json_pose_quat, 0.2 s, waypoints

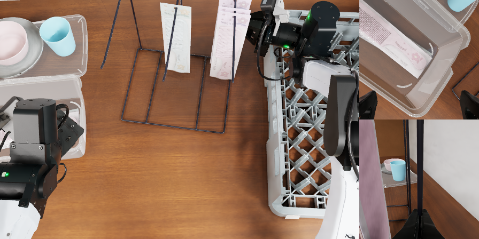R 543 -125 172, 35 94 0, 93 -35 3, 4. L 298 263 178, 60 19 -78, 61 -73 30, 76. Camera 32 25 892, 36 -2 -93, -5 -100 0
{"right": {"position": [0.543, -0.125, 0.172], "rotation": [0.392, -0.576, -0.411, -0.587], "gripper": 0.004}, "left": {"position": [0.298, 0.263, 0.178], "rotation": [0.031, 0.870, 0.365, 0.330], "gripper": 0.076}}

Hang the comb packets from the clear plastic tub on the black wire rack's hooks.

{"right": {"rotation": [0.392, -0.576, -0.412, -0.587], "gripper": 0.000}, "left": {"position": [0.312, 0.286, 0.192], "rotation": [0.048, 0.838, 0.459, 0.291]}}
